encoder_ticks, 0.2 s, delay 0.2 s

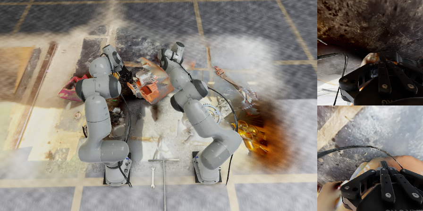R joints -142 -64 141 -66 61 111 -149, 717 -28 50, -7 35 -93, -66 -72 -22, 0. L joints 2 42 2 -87 -24 107 144, 620 243 78, -31 -39 -87, 79 -62 0, 0. Camera -193 16 1232, 46 0 -89, -2 -100 -1
436,1325,3657,1302,2741,3315,355,0,2067,2531,2066,1062,1776,3268,3683,0

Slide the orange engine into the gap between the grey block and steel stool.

441,1324,3665,1302,2742,3303,359,0,2066,2508,2062,1020,1762,3276,3681,0
